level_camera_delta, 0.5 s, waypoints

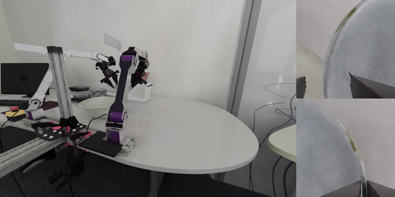R -116 154 882, -44 88 16, 82 47 -33, 5. L -252 152 915, 48 87 -6, 87 -49 -11, 35. Camera 348, 0 27 96, 100 0 0

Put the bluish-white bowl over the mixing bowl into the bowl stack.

R500500500500500500525 L501502500500500500465
